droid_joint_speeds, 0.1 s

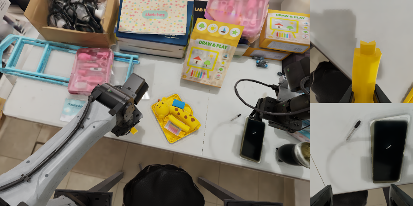R joints 6 99 90 -81 0 24, 313 -279 155, 0 1 -100, -32 -95 -1, 61. L joints -28 104 80 -69 0 -72, 283 160 87, -5 3 -100, 69 -72 -5, 20. Camera 198 62 659, 28 1 -96, 6 -100 1

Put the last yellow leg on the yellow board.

[0.00, 0.00, 0.00, 0.00, 0.00, 0.00, 0.38, -0.68, 0.70, 0.96, -0.31, -0.03, -1.21, 1.00]
